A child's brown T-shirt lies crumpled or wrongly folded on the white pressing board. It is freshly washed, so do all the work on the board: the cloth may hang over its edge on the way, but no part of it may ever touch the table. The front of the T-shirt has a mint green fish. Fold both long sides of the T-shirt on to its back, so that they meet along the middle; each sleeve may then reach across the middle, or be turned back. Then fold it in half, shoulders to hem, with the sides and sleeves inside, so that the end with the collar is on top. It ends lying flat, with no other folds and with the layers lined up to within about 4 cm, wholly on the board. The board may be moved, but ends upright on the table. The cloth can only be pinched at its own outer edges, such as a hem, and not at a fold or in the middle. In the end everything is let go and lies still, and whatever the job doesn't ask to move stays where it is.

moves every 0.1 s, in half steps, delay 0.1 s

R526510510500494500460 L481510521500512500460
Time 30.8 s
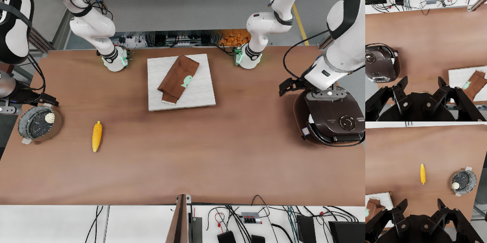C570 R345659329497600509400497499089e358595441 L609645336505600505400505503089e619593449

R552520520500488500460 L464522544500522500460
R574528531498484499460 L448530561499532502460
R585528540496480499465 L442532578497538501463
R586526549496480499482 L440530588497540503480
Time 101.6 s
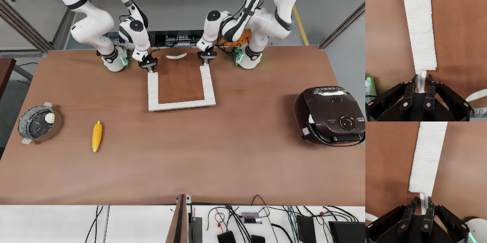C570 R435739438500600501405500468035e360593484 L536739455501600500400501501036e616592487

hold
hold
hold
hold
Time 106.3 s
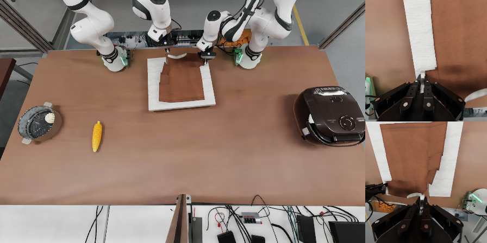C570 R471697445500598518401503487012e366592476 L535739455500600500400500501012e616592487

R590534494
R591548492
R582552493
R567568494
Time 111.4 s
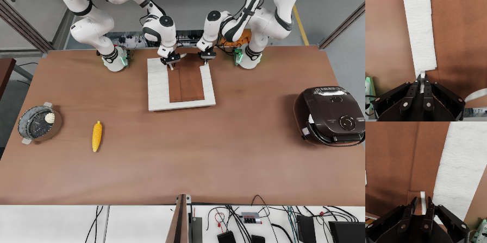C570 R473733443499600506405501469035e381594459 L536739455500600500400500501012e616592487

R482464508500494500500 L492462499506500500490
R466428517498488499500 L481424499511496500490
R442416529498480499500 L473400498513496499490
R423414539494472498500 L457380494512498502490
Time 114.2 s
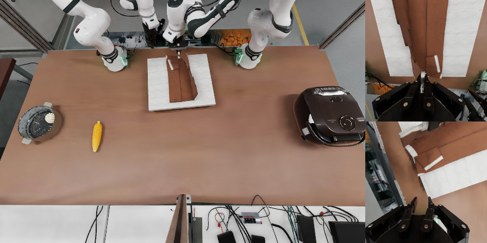C570 R443712469497600499480498402035e335599490 L487710451501599514401502490012e597595457

R509502514504474495500 L479540488497502503490
R507500509504484495500 L506536485494504504490
R506500507503490497500 L521526480490504505490
R506500507503492497500 L537530478485510505490
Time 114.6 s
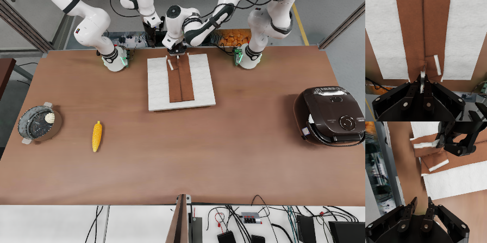C570 R443712470498600499491498400035e335599489 L486720453501599517400503491012e592598451

R506500507503494497500 L542526475483512504490
R506500507503496497500 L541520471483514506490
R504500506 L536508467481512505490
R502502505 L527500463481510505490
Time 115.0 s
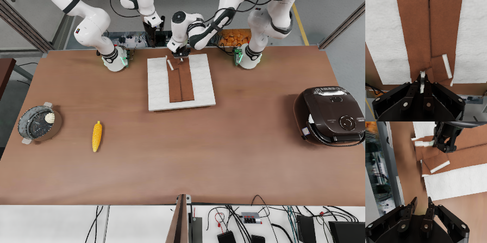C570 R444712470499600499494499400035e335599489 L493729455502599516400503495012e592598451

L519494462479508505490
L511492461481508505490
L506488464483506506490
L503488465483504506490
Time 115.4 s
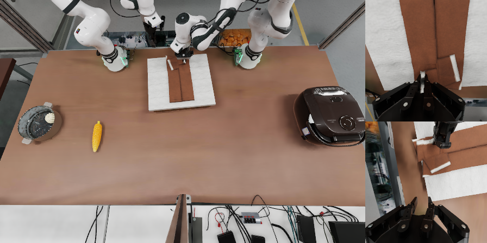C570 R444712471499600500495499400035e335598488 L497734455503599512400503499012e593597452

L500486466483504504490
L500486466483504504490
L498484467483502504490
L493480469485500505490
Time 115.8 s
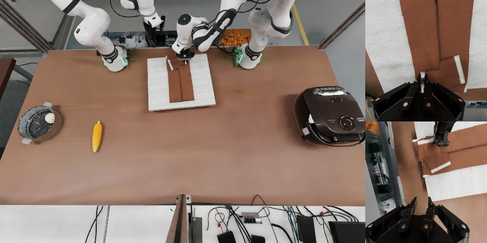C570 R444712471499600500494500400035e335598488 L499736454503599510400503501012e593597452

L492478471485500505490
L491476473486498503490
L491476473486498503490
L491476473488498504490
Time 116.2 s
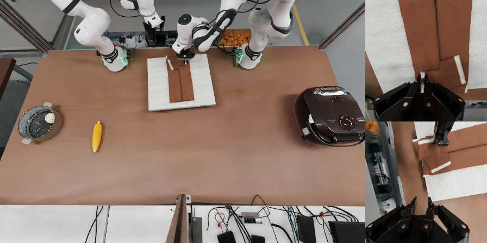C570 R444712471499600500494500400035e335598488 L499737454502600509400502502012e593597452

L492476471488498504490
L492476476490498505490
L494480483492498503490
L495486490
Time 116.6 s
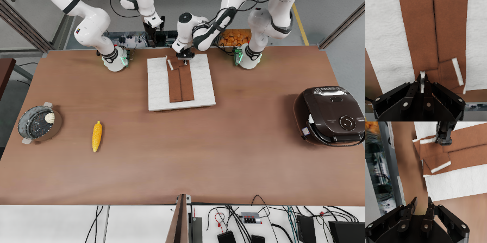C570 R444712471499600500494500400035e335598488 L499735451501600505400501502012e594597453

L500494496
hold
L501504503
L500504504
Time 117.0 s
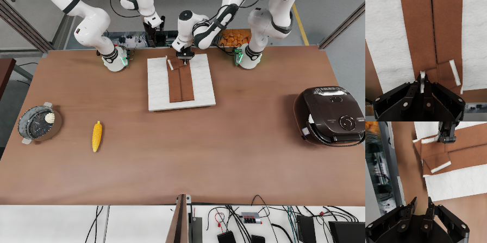C570 R444712471499600500494500400035e335598488 L498733450500600503400500501012e595596455

L499504504
L497502503
L497502503
L497502503
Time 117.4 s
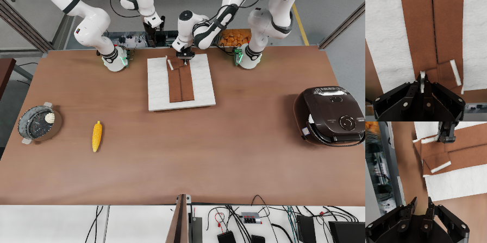C570 R444712471499600500494500400035e335598488 L499733450500600503400500501012e595596455

L497502503
L497502503
L497502503
L497502503503500499521
L497502503503500499521
L497502503503500499521
L497502501503500499512
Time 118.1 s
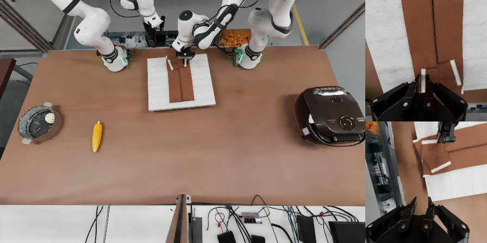C570 R444712471499600500494500400035e335598488 L499733450500600503400500501027e595596455

hold
hold
hold
hold
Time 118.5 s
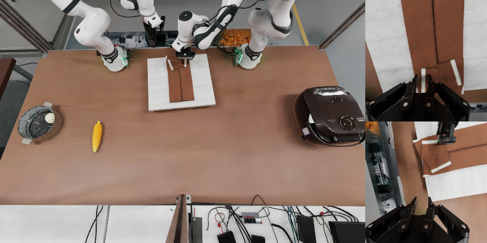C570 R444712471499600500494500400035e335598488 L499734450500600503400500501033e595596455

hold
hold
hold
L513470499
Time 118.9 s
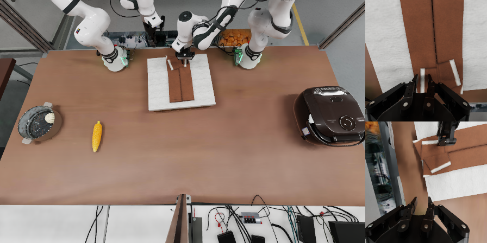C570 R444712471499600500494500400035e335598488 L498734450500600504400500501033e595596454

L522442498
L527428496
L551422485493502502500
L574422482489502502500
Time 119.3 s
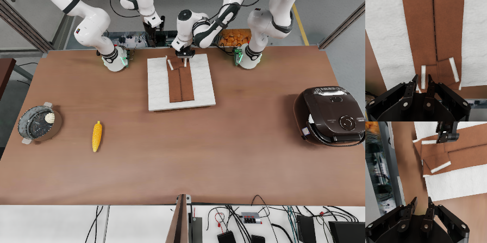C570 R444712471499600500494500400035e335598488 L499729452502600508400501500033e597595458

L589432481489502502500
R520512499 L606438477486502503500
R541524499 L614444471486500503500
R559538497 L614444471486500503500
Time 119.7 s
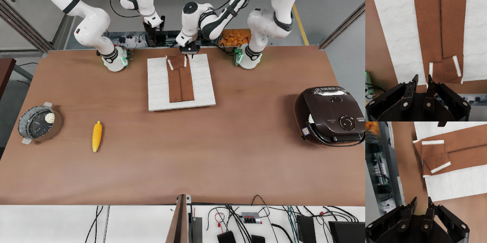C570 R445712471500600500495500400035e336598488 L508720451503600508400502501033e606592472

R572550498 L613442475487500506500
R580556499504504506500 L609442480489502506500
R586554499504504506500 L607442484491502507500
R584554500503504508500 L606442488493502508500
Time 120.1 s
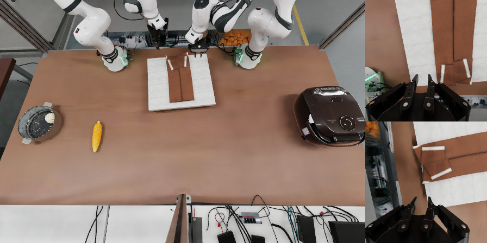C570 R452717470503600498495499400035e344596487 L522714448504600504400504501033e618592487

R579556501503504508500 L605442489493500508500
R572556502504504506500 L602444491494502510500
R559556504502504505500 L599446494494502510500
R543552504502504505500 L592450495496502511500
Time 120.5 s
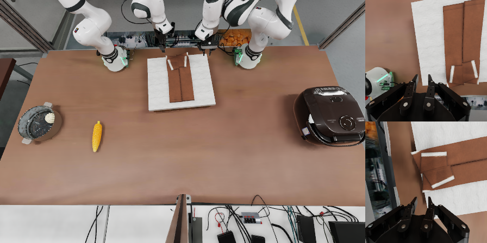C570 R460724470502600499495499400035e358593481 L536707445506600502400506500033e630595499

R533546504502502505500 L582456500496502511500
R527540502 L568464501498502512500
R525530501 L552474503498502512500
R523532502 L535484505498504512500
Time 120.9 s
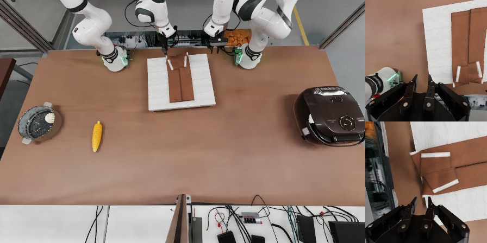C570 R463729470501600499495499400035e365592477 L546701444505600501400505499033e640601507

R521534502 L519490505498504510500
R518536503 L512494507498504510500
R518536503 L508496507501504509500
R516536502 L508496507501504509500
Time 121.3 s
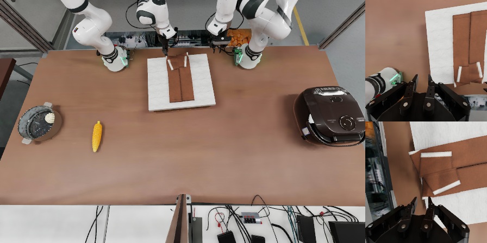C570 R464732470501600499495499400035e368592475 L549700444505600500400505499033e643603510

R514534501 L508496507501504509500
R514534501 L506496507501504509500
R514532501 L504496506499502508500
R514528503 L501496503498500506500
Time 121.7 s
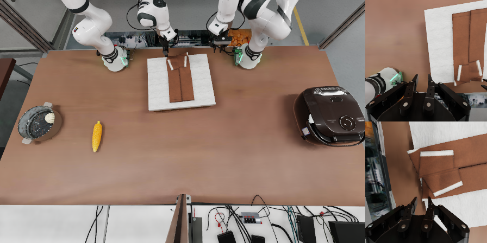C570 R464734470501600499495499400035e371593473 L550700444503600501400503501033e645604510

R514524503
R512520502 L497500497
R512516502 L495502496
R512516502 L495502496
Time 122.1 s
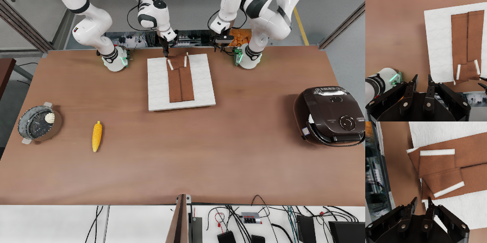C570 R464736470501600499495499400035e373593472 L550699445500600500400500501033e648606512

R513514501 L495502496
R512514502 L494502498
R511510504 L496504499
R509506504 L496504499
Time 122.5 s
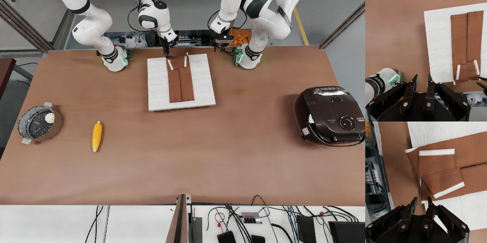C570 R465737470500600499494499400035e374593470 L550699445500600500400500501033e648606512

R506502502 L496504499
L496504499
L496504499
R494498500 L498502499
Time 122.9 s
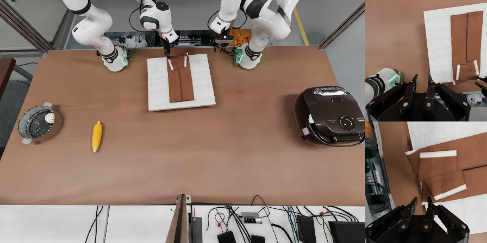C570 R466738470500600500494500400035e377593469 L550699445500600500400500501033e648606512

R494498500
R494498500
R494498498 L497496497
R494498498 L497496497
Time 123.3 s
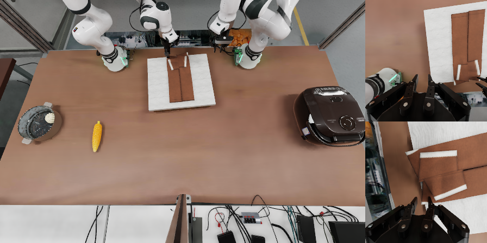C570 R466738471500600500494500400035e377593469 L550700445501600500400501501033e647605512

R494498498 L499496497
R494498498 L498496499
R494498498
R494498498
R494498498
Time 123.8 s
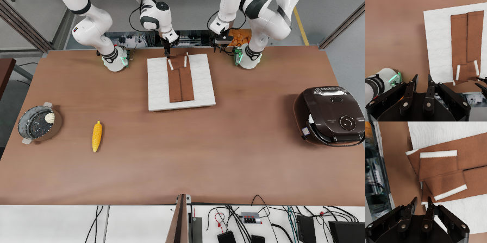C570 R466738471500600500494500400035e377593469 L550699445500600500400500501033e647605512

R494498498
R494498498
R494498498498500499464
R496498499498500499464
R498498499500500500465
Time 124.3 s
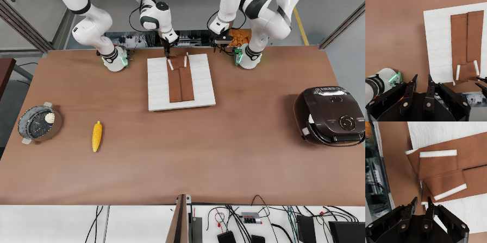C570 R466738470500600500494500400026e376593469 L549700445500600500400500501033e647605512

R497502501500500500482
R501502503500502500488
R503500503500502500488
R503500503500500500487
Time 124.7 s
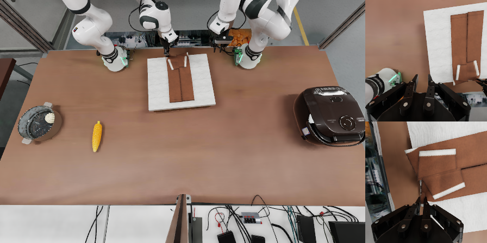C570 R465738470500600499494499400012e376593469 L549700445500600500400500501033e647605512

hold
hold
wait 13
R504464480488496508490
R505428459475490516490
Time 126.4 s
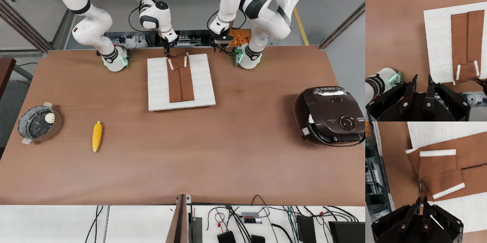C570 R465738470500600498494498400012e376593470 L550699445501600500400501501033e647605512

R506394440464486520490
R511370429460484521490
R508366419455486517490
R506372412453488512490
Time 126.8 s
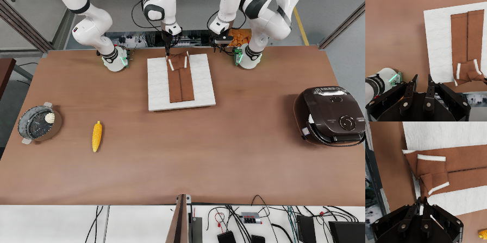C570 R467725462489598481503482402012e373593471 L550699445501600500400501501033e647605512

R504382407453490505490
R501388404454490503490
R501394397461492502490
R500398395470494501490
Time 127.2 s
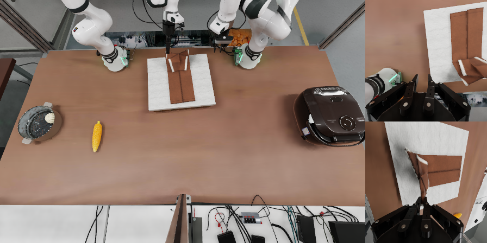C570 R469707449488590458509458410012e369592475 L550699445501600500400501501033e647605512

R500406389480496501490
R500412384489496502490
R500436384497496503490
R500460389505496504490
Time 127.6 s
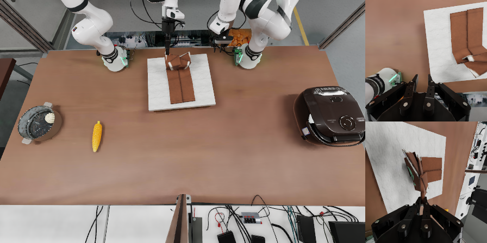C570 R470694433489584447509448415012e366592477 L550699445501600500400501501033e647605512

R501480404507494505490
R505502410516494504490
R513518413524492505490
R516526425526492504490
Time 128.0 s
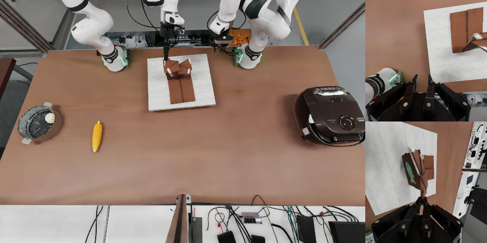C570 R469689417488585449509450414012e367592475 L550699445501600500400501501033e647605512

R519540428537494504490
R522552431548496504490
R522546449543496504490
R526546446549496502490
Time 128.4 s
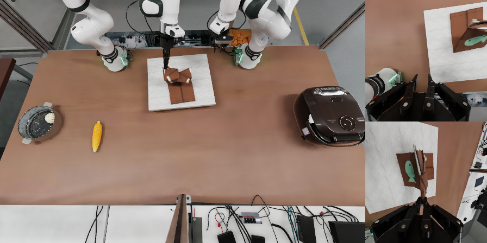C570 R469693405486591460510462408012e371592468 L550699445501600500400501501033e647605512

R527548448554498500490
R525546447558500499490
R522542444561502498490
R524540445563502497490
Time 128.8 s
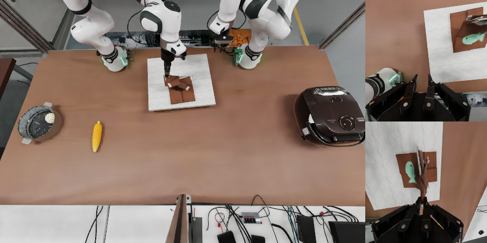C570 R471699396485597482509483402012e378594456 L550699445501600500400501501033e647605512

R527540448563502497490
R528542451562506494490
R532544452563510492490
R533546453562510490490
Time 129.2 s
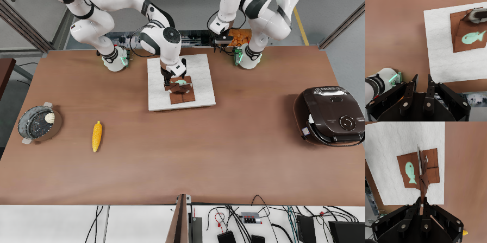C570 R471705387484598510503510401012e385600442 L550699445501600500400501501033e647605512

R534544451562512490490
R532548457562508490490
R532550461563504492490
R533552470560500494490
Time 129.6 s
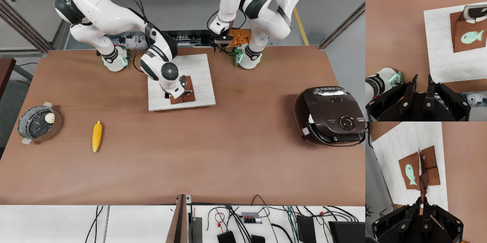C570 R471712379486592537495536407012e392611425 L550699445501600500400501501033e647605512

R535550475557498492490
R537544482549498491490
R535534488540498490490
R533524492534498490490
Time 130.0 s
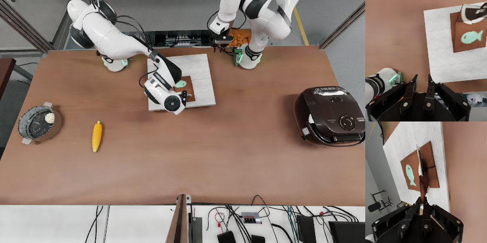C570 R471720375484580557493557418012e398627410 L550699445501600500400501501033e647605512

R530514495528498487490
R529510498524498488490
R530512501522498487490
R529514503522498487490
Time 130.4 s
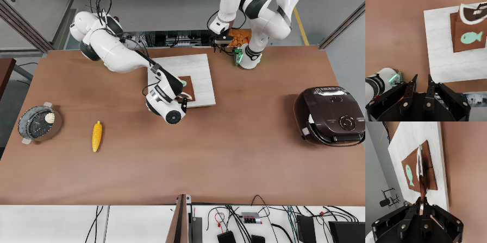C570 R472723374484573566492566425012e401640404 L550699445501600500400501501033e647605512

R528516505522498487490
R528514505518498488490
R528512505514498486490
R528506506511498487490
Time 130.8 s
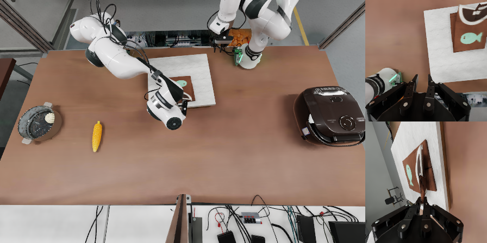C570 R472725373484569570491570429012e403647402 L550699445501600500400501501033e647605512

R526500510510498487490
R524498509509498488490
R524498511509498488490
R518498509506498490490
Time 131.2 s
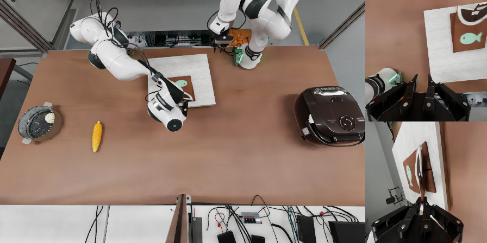C570 R473726373485568572492572431012e404650402 L550699445501600500400501501033e647605512

R513500505505500491490
R506500502
hold
hold
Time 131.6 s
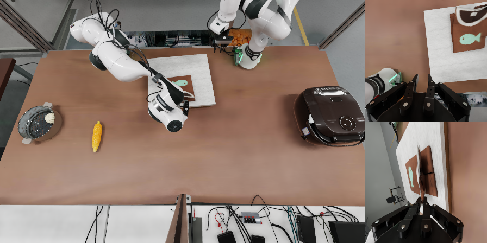C570 R476726374487567574496574433012e405652401 L550699445501600500400501501033e647605512

hold
hold
hold
hold
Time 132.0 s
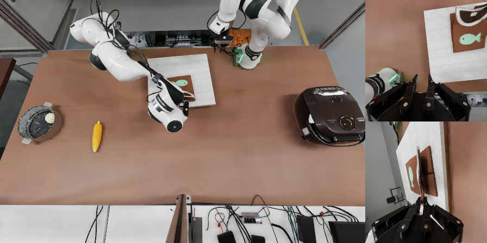C570 R476726374488566574496574433012e405652401 L550699445501600500400501501033e647605512

hold
hold
hold
hold
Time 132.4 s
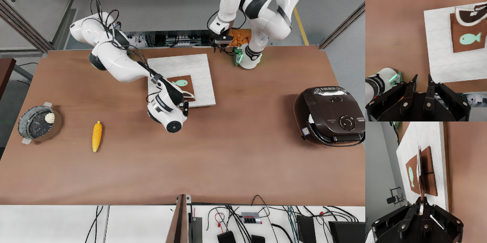C570 R475726374488566574496574433012e405652401 L550699445501600500400501501033e647605512

hold
hold
hold
R499500502499500502521
R499500502499500502521
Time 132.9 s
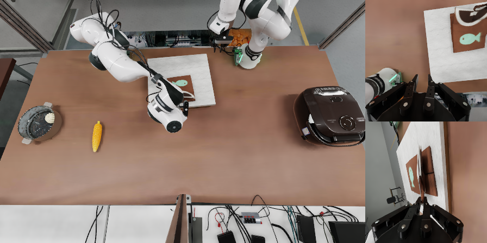C570 R476726374488566574496574433012e405652401 L550699445501600500400501501033e647605512

R499500502499500502521
R499500502499500502511
hold
hold
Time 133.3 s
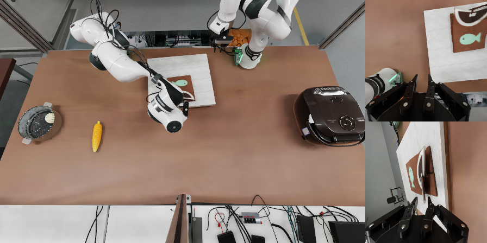C570 R475726374488566574496574433032e405652401 L550699445501600500400501501033e647605512

hold
hold
hold
hold
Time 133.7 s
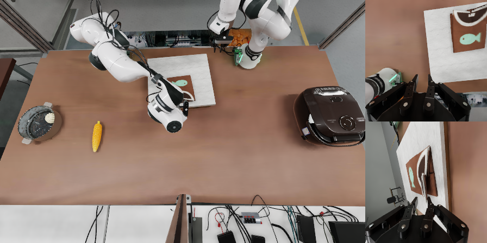C570 R475726374488566574496574433033e405652401 L550699445501600500400501501033e647605512

hold
R501486481484500498500
R504474463469500497500
R494454455459498495500
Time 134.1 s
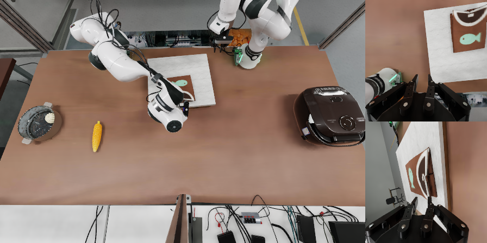C570 R477726373489569572496572431033e404650402 L550699445501600500400501501033e647605512

R475436454452496496500
R454422463450496496500
R436418473449496497500
R422416480452496496500
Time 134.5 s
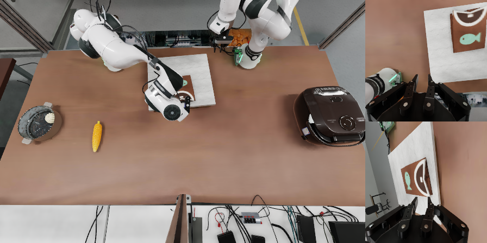C570 R479717366494584554498554416033e400633408 L550699445501600500400501501033e647605512

R414416484452494496500
R413418486452494496500
R416418484450494496500
R436444488465492497500
